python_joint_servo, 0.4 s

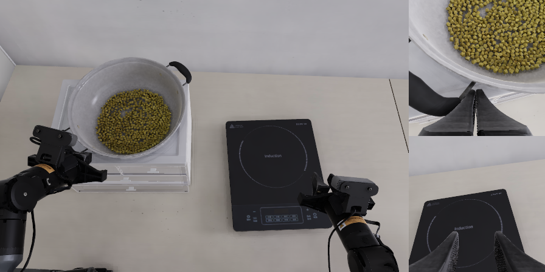R joints 16 38 -26 -3 22 15, 244 -263 246, 86 11 -49, 3 -99 -17, 33. L joints 5 55 -55 -18 59 23, 254 275 292, 62 -16 -77, -19 -98 5, 0. Camera 3 2 935, 44 2 -90, 5 -100 0
right.servo_j([0.286, 0.665, -0.457, -0.044, 0.382, 0.255])
right.gripper.move(0.033)
left.servo_j([0.091, 0.953, -0.965, -0.313, 1.031, 0.397])
left.gripper.move(0.000)

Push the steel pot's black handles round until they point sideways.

right.servo_j([0.476, 0.932, -0.750, -0.145, 0.520, 0.476])
right.gripper.move(0.032)
left.servo_j([0.235, 1.097, -1.046, -0.336, 0.990, 0.469])
